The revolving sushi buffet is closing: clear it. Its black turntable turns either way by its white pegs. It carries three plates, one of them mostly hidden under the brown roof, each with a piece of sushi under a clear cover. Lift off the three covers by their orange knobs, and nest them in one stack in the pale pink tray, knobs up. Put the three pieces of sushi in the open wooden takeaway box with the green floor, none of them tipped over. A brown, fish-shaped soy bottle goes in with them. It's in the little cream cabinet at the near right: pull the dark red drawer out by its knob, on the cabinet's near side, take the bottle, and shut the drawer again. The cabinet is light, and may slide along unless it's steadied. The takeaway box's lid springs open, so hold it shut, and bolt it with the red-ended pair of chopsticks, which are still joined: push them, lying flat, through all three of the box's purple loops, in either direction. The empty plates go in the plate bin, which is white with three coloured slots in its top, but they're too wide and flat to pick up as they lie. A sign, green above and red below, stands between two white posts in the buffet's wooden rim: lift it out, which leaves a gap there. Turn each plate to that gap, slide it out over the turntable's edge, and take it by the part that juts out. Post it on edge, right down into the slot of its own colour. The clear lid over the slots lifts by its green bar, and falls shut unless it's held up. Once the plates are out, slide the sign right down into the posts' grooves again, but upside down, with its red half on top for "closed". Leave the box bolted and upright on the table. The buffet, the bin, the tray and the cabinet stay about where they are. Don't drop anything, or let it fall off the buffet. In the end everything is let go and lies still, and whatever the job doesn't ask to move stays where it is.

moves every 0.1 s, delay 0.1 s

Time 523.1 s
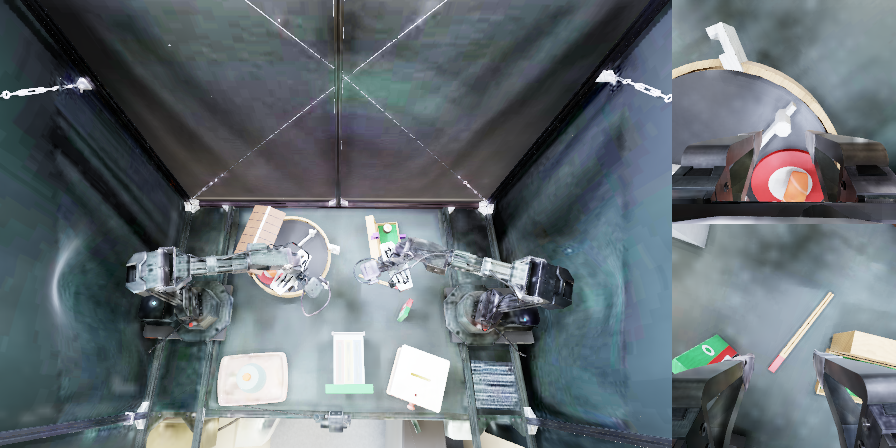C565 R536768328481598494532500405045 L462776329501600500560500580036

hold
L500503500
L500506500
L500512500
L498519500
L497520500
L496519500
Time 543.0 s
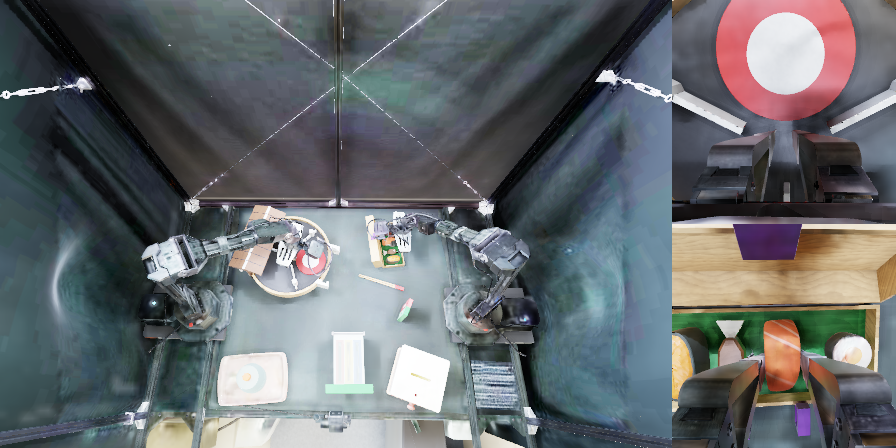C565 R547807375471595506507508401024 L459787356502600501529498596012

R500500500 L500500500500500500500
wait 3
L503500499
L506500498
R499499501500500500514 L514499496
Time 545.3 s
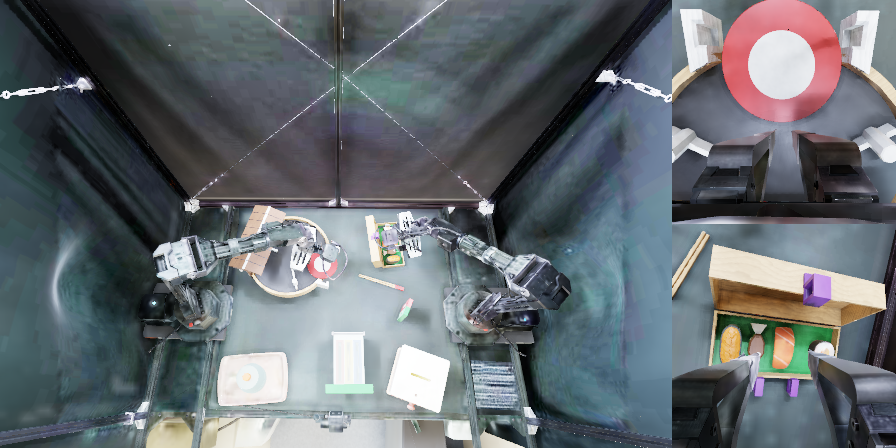C565 R545781364460589522525533409041 L470779349507600500527498596012

R481492468517483507500 L488472471496495484488
R482493469516483508500 L487479467495495483500
R482493469516483509500 L487484465495495483500
R481495472516484509500 L488491461495495483500
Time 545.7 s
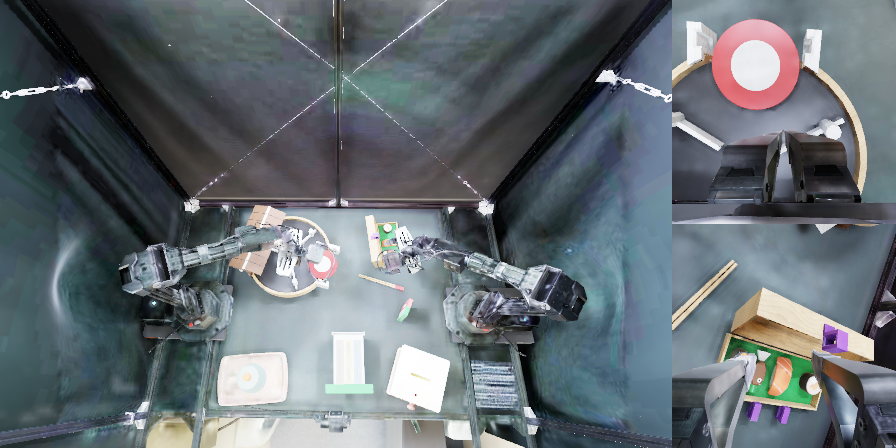C565 R539779352446578530540555427042 L465770338529596496520498598000

R480495474516485510500 L488498459495496483500
R476496479516485511500 L488501459495497484500
R473498484516486511500 L488504459494498485500
R468499492516488513500 L488505459493498486500
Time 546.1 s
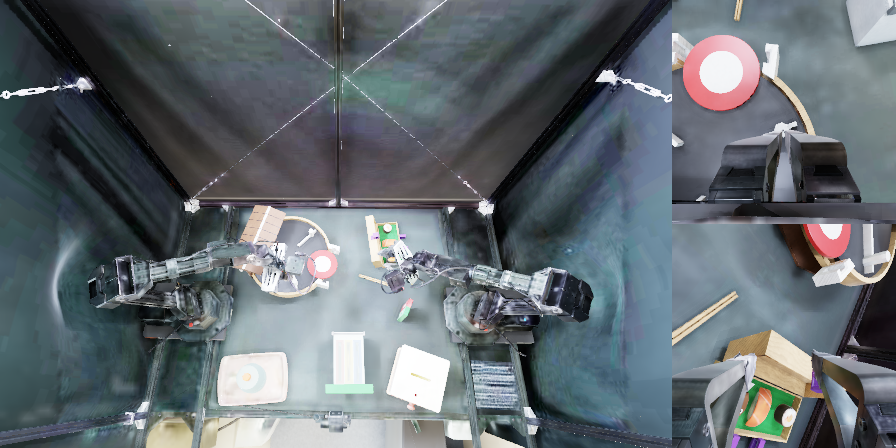C565 R531777347431564534542574447042 L460769324548587492516500599000

R466503495516489513500 L487506459493498486500
R464504496516489514500 L491507459493499487500
R463504495516490514500 L496508459493501487500
R464504495516490515500 L505509460493501489500
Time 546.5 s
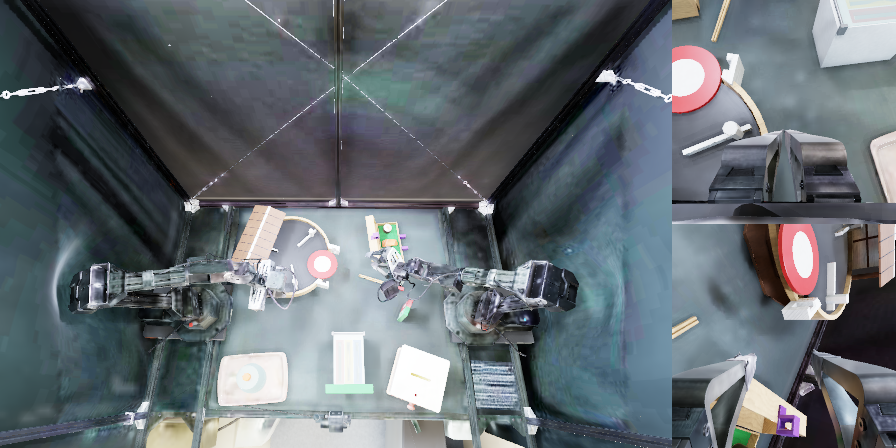C565 R519777347418544536534589469042 L457769311563576486516504599000

R464503495515491516500 L511509461494501489500
R465503494514490517500 L516511461494501491500
R466503493514490518500 L518511461495501491500
R469507491513490519500 L519513462495500493500
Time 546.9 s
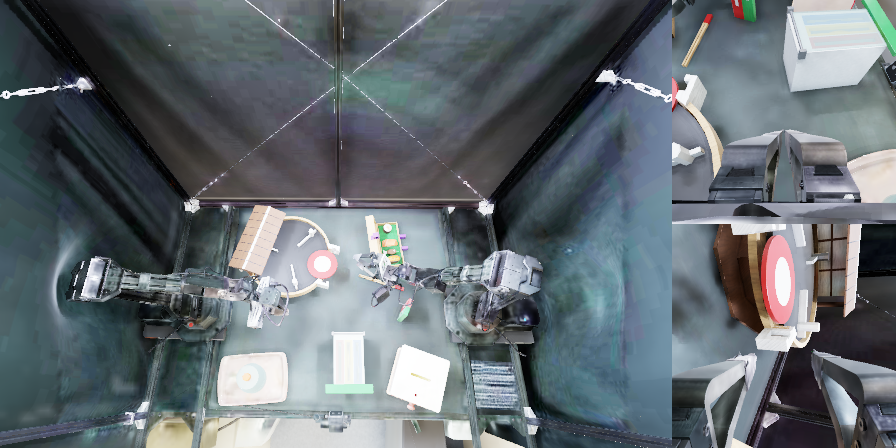C565 R509779347409525534521597486042 L461770299572567481518508598000

R473511489512491520500 L518514462496500494500
R480513488509492517500 L518514462497500494500
R485514487506493513500 L519513462498500494500
R491509489503495508500 L518513462499499494500
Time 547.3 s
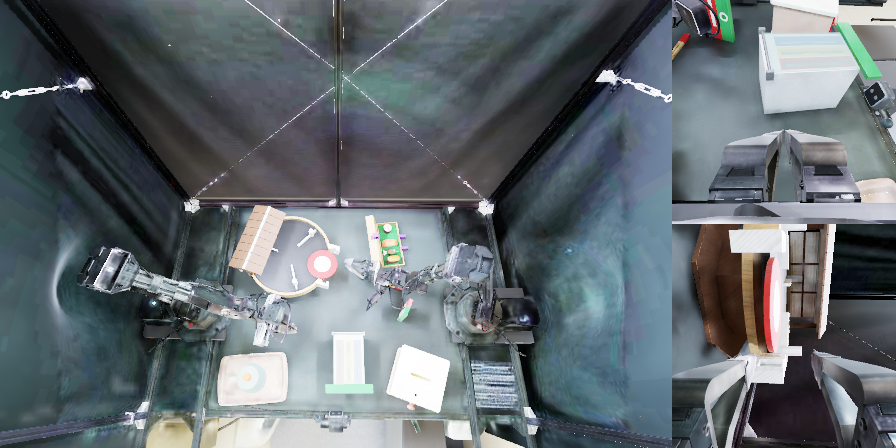C565 R502785346404503529503600500042 L468773285579558478518512598000

R494505491501496505500 L518513462499497494500
R496500492500497503500 L520510462499496494500
R497499493 L521508462500496494500
R497497494 L522507462500495493500
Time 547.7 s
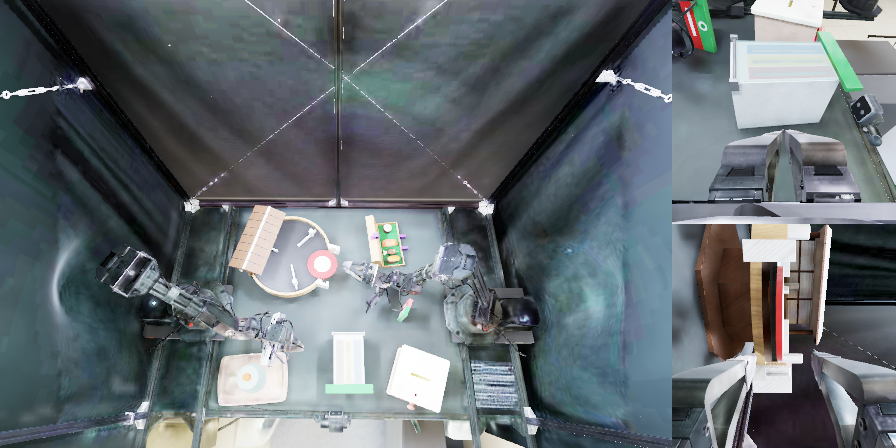C565 R502786345404500528501600501042 L473776274583553481515512598000

R497497494 L521508462501495492500
R497497494 L518512462502494492500
R497498495 L516515464503494492500
R498499497 L510512475503496494500
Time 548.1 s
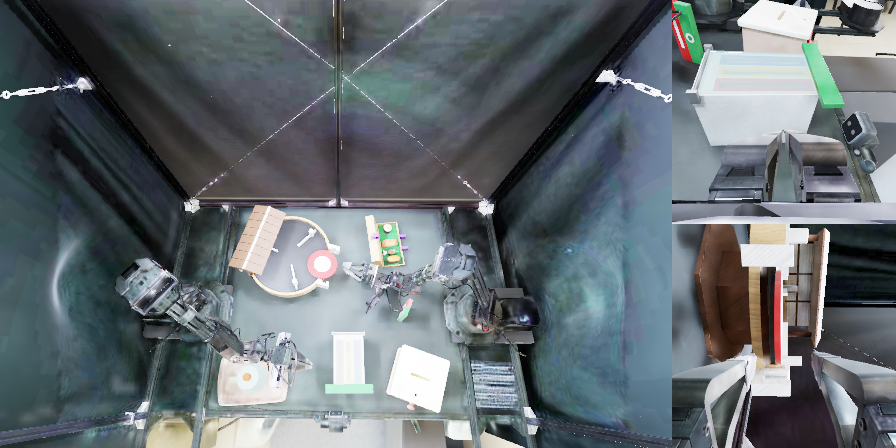C565 R501785344404499526500600501042 L479780262588545488509508599000

L507512479503496494500
L506513482503496494500
L506514481504496495500
L504512482503498496500
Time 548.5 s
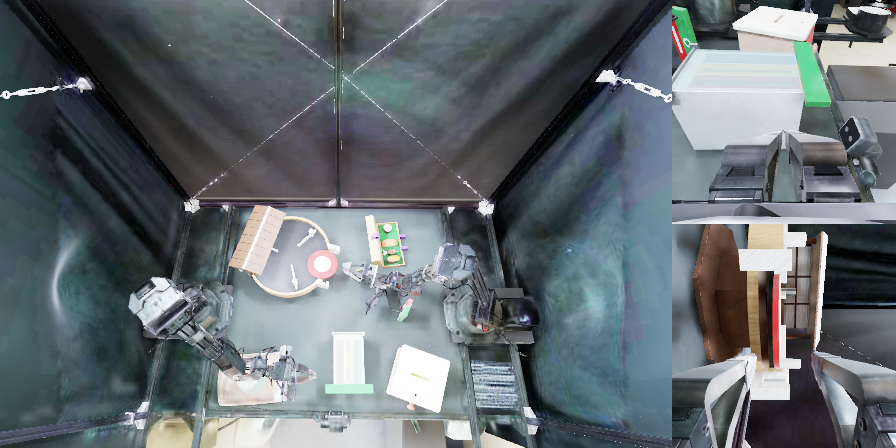C565 R501785344403499526499600500042 L481784257591540495504504600000

L503509485503498496500
L503508488502498496500
L502506488502499497500
L502506489501499497500
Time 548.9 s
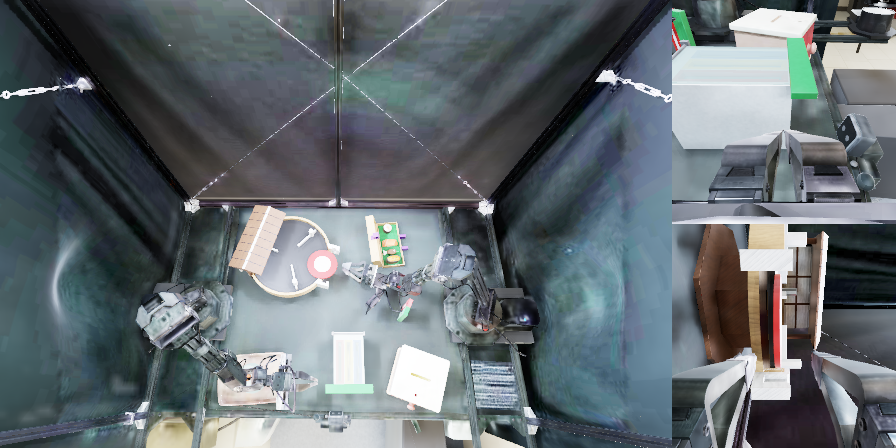C565 R501785343403499526499600500042 L482787253593537499501502600000

L502506490502499497500
L502506490502499497500
L501505490
L501503492
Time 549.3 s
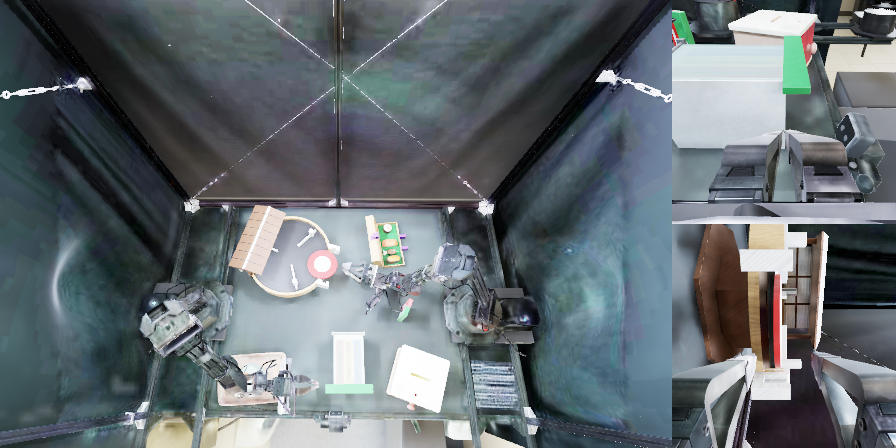C565 R501785343403499526499600500042 L483789252594535501499500600000

L500501495
L500500495
L500500495
L500500494
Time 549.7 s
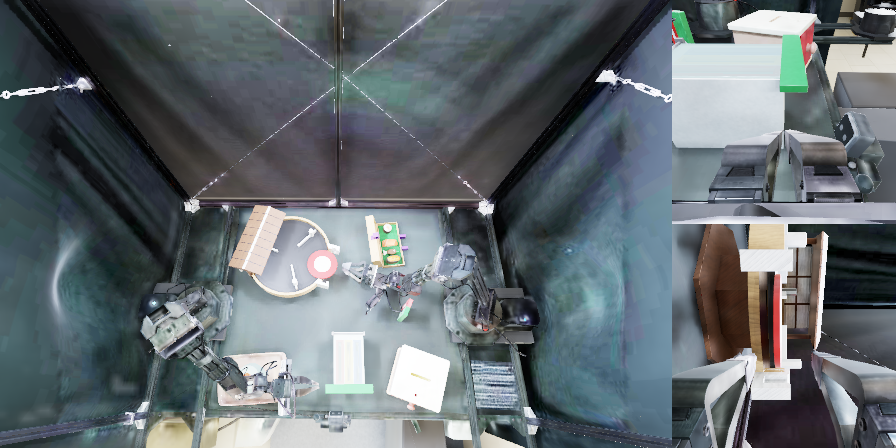C565 R501785343403499526499600500042 L483789251594535501499500600000

L500500496
L500500498
hold
hold
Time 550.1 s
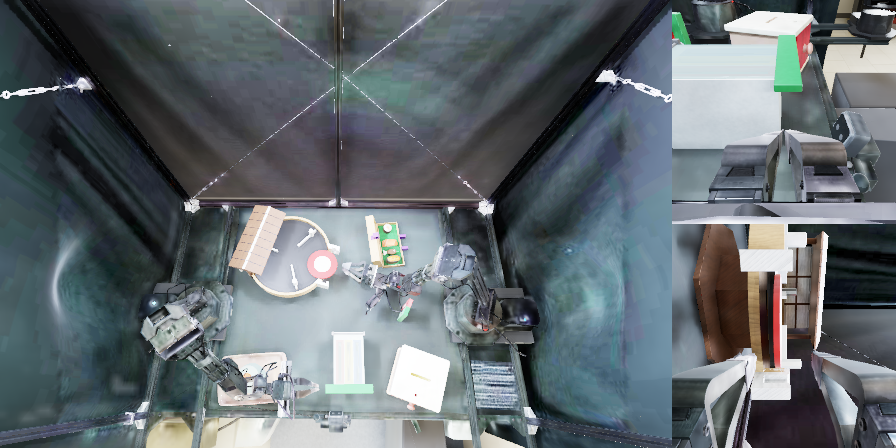C565 R501785343403499526499600500042 L483789250594534501500499600000

hold
R497499500
R494500501
R488499502
R486500502
R488501501
